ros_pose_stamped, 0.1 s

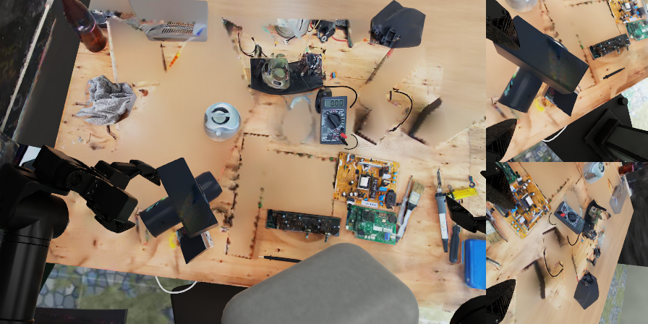R 264 -453 183, 75 29 -60, 37 -93 2, 92. L 348 219 182, -23 -41 -88, -72 68 -13, 92. Camera 164 49 1202, 23 -5 -97, -20 -98 0
right_pose: {position: {x: 0.2639, y: -0.4529, z: 0.1827}, orientation: {x: -0.878, y: -0.174, z: -0.440, w: 0.078}}
right_gripper: {position: 0.0924}
left_pose: {position: {x: 0.3476, y: 0.2191, z: 0.1822}, orientation: {x: 0.372, y: -0.896, z: 0.152, w: 0.189}}
left_gripper: {position: 0.0924}

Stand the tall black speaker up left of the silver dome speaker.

left_pose: {position: {x: 0.3588, y: 0.1946, z: 0.1843}, orientation: {x: 0.297, y: -0.928, z: 0.116, w: 0.191}}
